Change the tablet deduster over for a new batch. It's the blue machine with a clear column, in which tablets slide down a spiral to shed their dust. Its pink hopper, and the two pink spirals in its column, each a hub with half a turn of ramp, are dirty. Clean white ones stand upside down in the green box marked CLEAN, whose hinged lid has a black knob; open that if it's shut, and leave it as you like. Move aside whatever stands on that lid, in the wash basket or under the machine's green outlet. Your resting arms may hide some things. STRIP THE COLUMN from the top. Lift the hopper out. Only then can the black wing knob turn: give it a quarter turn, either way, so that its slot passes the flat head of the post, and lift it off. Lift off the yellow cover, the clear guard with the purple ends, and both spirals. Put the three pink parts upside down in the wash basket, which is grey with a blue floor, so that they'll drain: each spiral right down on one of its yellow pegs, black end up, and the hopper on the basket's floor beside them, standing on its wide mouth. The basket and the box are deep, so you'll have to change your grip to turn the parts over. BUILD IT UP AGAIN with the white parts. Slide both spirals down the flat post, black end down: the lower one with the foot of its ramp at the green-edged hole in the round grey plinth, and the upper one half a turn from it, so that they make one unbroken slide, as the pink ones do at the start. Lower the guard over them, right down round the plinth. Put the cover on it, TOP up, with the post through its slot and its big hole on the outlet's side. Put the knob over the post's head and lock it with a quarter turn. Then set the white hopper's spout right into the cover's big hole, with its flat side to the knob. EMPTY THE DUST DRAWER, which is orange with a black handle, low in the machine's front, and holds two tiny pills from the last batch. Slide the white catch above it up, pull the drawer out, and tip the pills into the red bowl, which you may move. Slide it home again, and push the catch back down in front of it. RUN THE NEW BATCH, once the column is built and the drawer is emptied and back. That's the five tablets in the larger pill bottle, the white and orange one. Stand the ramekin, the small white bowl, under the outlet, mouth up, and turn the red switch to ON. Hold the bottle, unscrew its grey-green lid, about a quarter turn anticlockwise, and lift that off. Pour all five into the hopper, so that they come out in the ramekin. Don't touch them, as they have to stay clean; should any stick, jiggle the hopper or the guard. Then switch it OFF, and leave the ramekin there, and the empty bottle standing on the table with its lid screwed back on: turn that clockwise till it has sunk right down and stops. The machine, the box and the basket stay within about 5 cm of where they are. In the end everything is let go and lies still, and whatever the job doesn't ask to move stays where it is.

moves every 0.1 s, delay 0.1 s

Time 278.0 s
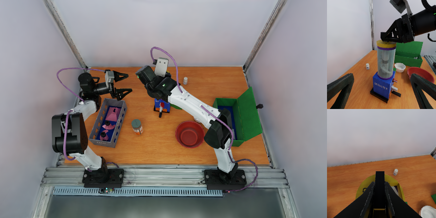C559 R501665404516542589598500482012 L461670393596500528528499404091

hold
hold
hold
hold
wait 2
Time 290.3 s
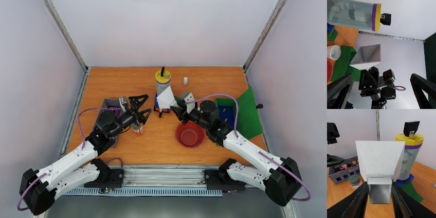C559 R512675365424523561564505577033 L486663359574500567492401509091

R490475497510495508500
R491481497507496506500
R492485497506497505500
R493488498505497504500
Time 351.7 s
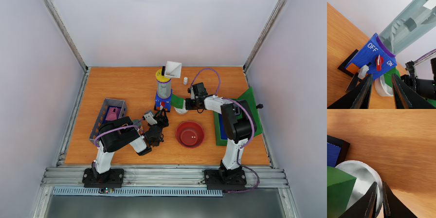C559 R538735400470585542595525518007 L498712378518505598570429491031

hold
R501501500500499500514 L501501507
R501501500500499500514 L502502515
R500502499499499500511 L503504522
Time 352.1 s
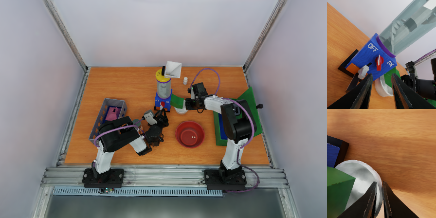C559 R538736400471586543596524518014 L498712379517505598570429491031

R496500499 L506505526500500500500
R496489498 L510509526500500501500
R497478497498499502500 L510512525
R497466499 L509511517
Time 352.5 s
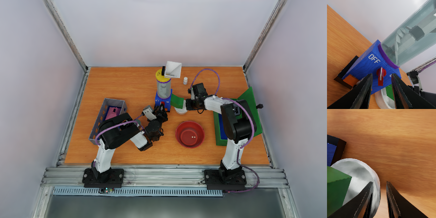C559 R539736399472586542596523518019 L497711386514504599569428493031

R496453502500499503500 L508509510
R494455506503499503500 L508507504
R493463506504499504500 L509507503
R494475504503499503500 L509507503
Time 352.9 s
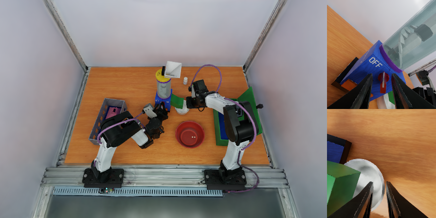C559 R539730399473587540596522517019 L497712389514504599570429493031

R495483504502499503500 L507506502
R495482505503499503500 L504505501
R495482507503499503500 L502502500
R495482507503499503500
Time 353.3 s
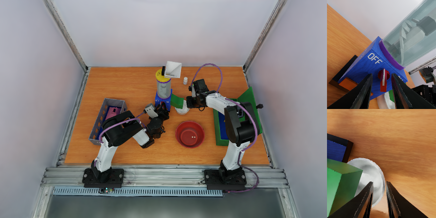C559 R539729398473588540596522517019 L498714390515505599571430493031

R495484506503499503500
R496490503502499503500
R497497499
R498501498
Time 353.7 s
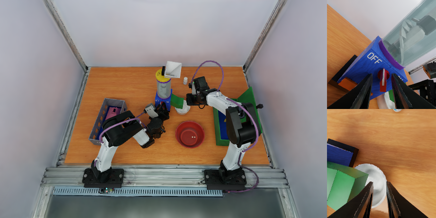C559 R538724400471586543596523518019 L499714390516505599571430493031

R499503498
R499503499
R500503499
R500503499
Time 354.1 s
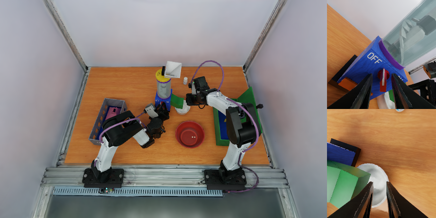C559 R538724400470585542595524519019 L499714390516505599571430493031

R501503499
R501503499
R501503499
R501503499
R501503499
R501503499
R501503499
R501502499
R501503499
R501502499
R501502499 L500499500500499500494
R501502499 L500499500500499500494
R501502499 L500499500500500500489
R501502499 L499500500500500500489
